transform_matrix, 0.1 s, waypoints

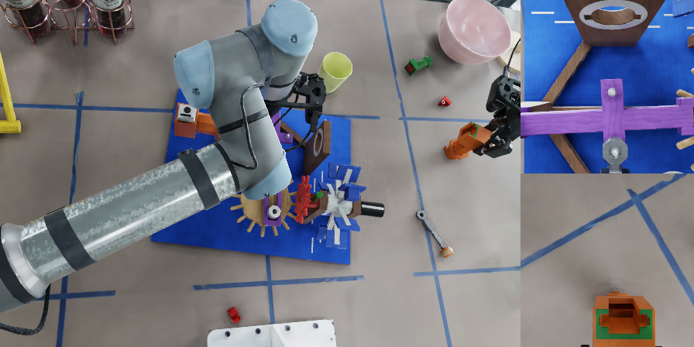R 493 -533 93, 0 0 -100, 86 -51 0, 58. L 503 35 122, -1 -1 -100, -99 17 1, 14. Camera 152 199 850, 32 -22 -92, -8 -98 20
right matrix: 0.509 0.861 0.001 0.493 0.861 -0.509 -0.002 -0.533 -0.001 0.002 -1.000 0.093; gripper: 0.058
left matrix: -0.170 -0.985 -0.010 0.503 -0.985 0.170 -0.015 0.035 0.016 0.007 -1.000 0.122; gripper: 0.014

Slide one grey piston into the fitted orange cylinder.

right matrix: 0.506 0.863 -0.002 0.494 0.863 -0.506 0.001 -0.533 0.000 -0.002 -1.000 0.094
left matrix: -0.176 -0.984 -0.006 0.503 -0.984 0.176 -0.014 0.034 0.015 0.004 -1.000 0.122; gripper: 0.000
